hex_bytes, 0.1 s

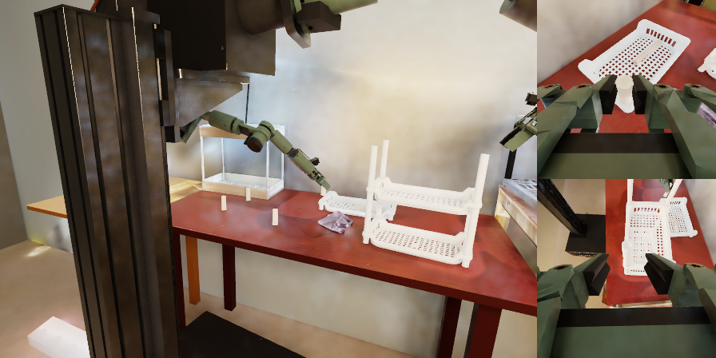R 561 93 722, -54 80 28, 47 1 88, 46. L 223 321 1188, 70 68 21, 29 1 -96, 19. Camera 429, 0 24 97, 100 -1 0

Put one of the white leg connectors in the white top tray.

8008008008008008006378D1813903800800800FFF
